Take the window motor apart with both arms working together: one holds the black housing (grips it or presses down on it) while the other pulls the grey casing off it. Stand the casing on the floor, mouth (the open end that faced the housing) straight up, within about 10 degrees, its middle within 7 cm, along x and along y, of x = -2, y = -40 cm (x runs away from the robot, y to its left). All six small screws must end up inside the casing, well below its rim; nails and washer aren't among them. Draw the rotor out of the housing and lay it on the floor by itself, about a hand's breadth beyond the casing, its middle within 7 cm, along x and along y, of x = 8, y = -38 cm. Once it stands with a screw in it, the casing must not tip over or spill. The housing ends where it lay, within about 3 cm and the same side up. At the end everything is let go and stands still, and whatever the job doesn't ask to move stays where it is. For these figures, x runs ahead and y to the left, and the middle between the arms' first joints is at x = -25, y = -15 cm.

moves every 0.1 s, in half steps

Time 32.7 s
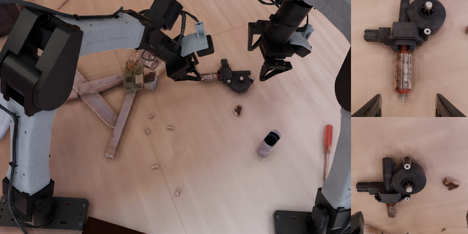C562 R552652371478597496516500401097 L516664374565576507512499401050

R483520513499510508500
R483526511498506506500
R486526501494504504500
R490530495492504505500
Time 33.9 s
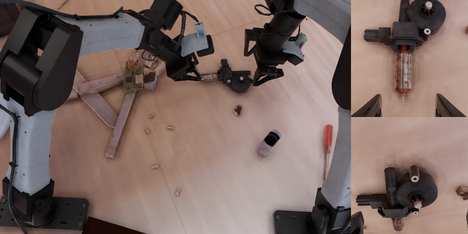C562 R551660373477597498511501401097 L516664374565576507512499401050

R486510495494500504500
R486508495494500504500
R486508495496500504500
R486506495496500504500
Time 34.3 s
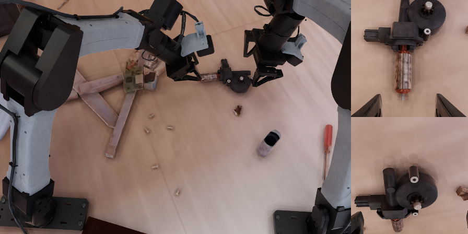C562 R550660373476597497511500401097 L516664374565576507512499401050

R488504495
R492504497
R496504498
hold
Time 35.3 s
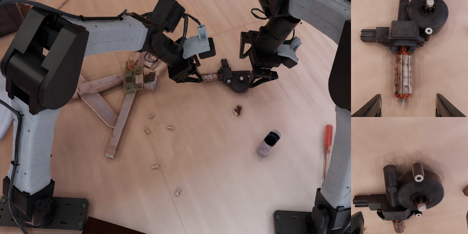C562 R548664374474597498511501401097 L518667374565576506511499401050

R490550495496508500500 L533530516
R494540496496506500500 L527516518502500500500
R496528496 L523506518
R496522498 L521504517
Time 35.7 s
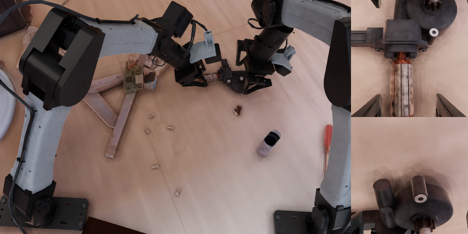C562 R546670373474597497508499400097 L522672375564576504509498400050

R496520498 L519504515
R496514498 L513500513
R498514498 L511502513
R498516500 L513500515
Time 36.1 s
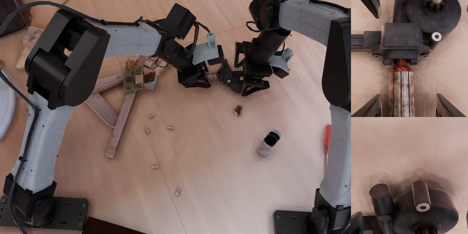C562 R546672373474597497508499400097 L524674376565576504509497400050

R496520498 L515504515
R498518496 L513504513
R498512496 L509500513
R500506498 L505496514
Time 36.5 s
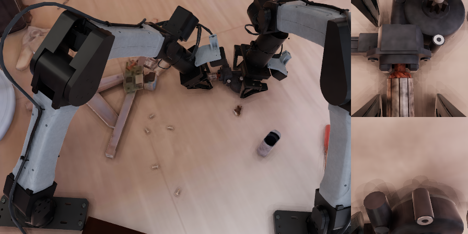C562 R545674373474597497508499400097 L525676375565576503508497400050

L503492514504496500500
L503492514
L503492514
L503494512
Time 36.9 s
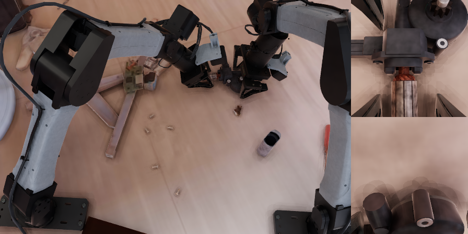C562 R545675373474597497508499400097 L526675377565576505509498400050

L501496508
hold
hold
hold
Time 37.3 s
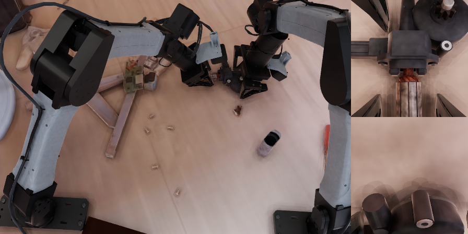C562 R545675373474597497508499400097 L526675377565576506510499401050

hold
R500500500500500500460 L500500500500500500460
R500500500500500500460 L500500500500500500460
R500500500500500500460 L500500500500500500472
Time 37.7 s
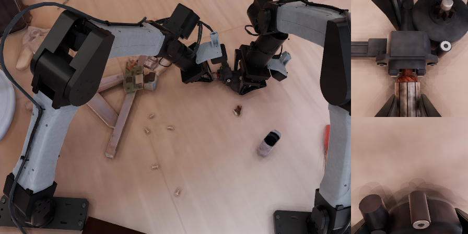C562 R545675373474597497508498400071 L526675377565576506510499401022

R500500502502500500460 L500500500500500500478
R500500502502500500460 L500500498500500500478
R500500500500500500460 L500500500500500500478
R500478500 L500480500
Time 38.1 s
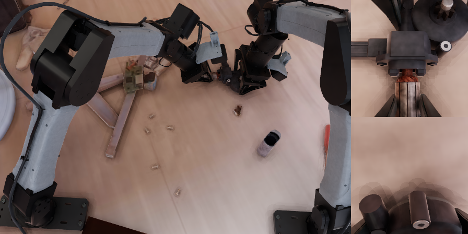C562 R545675373474597497508498400071 L526675377565576506510499401022

R500456502 L500458500
R500450504 L492452499
R499444512506500500490 L484446503
R493448519510500503490 L460448505506500496490
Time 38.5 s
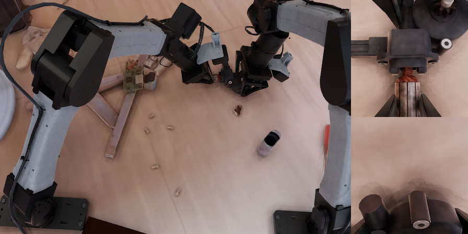C562 R546674371476597493508494400071 L526674375564577503509496401022

R494450523512500503490 L434450505508498497490
R494452523512500503490 L416454500508500495490
R495454520512500503490 L412454500508500495490
R495454520510500503490 L426454501508502493490
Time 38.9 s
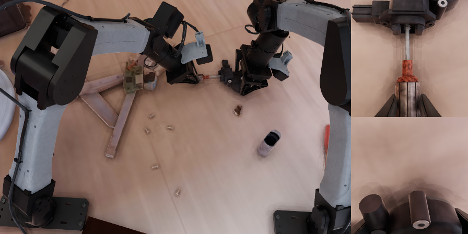C562 R546673372476597493507495400071 L514673375563578503511495401022

R495454518510500503490 L440456500510502493490
R495460516510500503490 L448458500510502493490
R497468512508500503490 L453460493508504493490
R496488506508500501490 L471456494508506493490
